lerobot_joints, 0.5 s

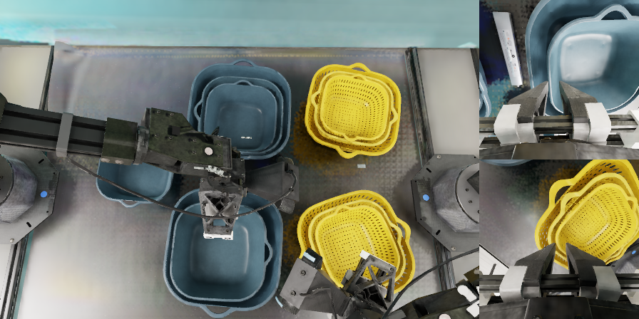R joints 36 8 19 -6 74 64, -167 -189 109, 21 -10 -97, 87 -43 23, 14. L joints 0 21 3 -8 66 6, -26 28 93, -14 -1 -99, -99 4 13, 16. Camera -129 12 716, 29 -2 -96, 2 -100 3
{"right_j1.pos": 35.5, "right_j2.pos": 8.2, "right_j3.pos": 19.2, "right_j4.pos": -6.4, "right_j5.pos": 74.1, "right_j6.pos": 63.9, "right_grip.pos": 24, "left_j1.pos": -0.3, "left_j2.pos": 20.8, "left_j3.pos": 2.8, "left_j4.pos": -8.4, "left_j5.pos": 65.8, "left_j6.pos": 5.9, "left_grip.pos": 26}

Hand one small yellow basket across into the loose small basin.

{"right_j1.pos": 35.2, "right_j2.pos": 9.6, "right_j3.pos": 21.7, "right_j4.pos": -6.5, "right_j5.pos": 71.3, "right_j6.pos": 64.0, "right_grip.pos": 23, "left_j1.pos": -0.2, "left_j2.pos": 22.4, "left_j3.pos": 3.9, "left_j4.pos": -8.6, "left_j5.pos": 64.3, "left_j6.pos": 5.6, "left_grip.pos": 27}
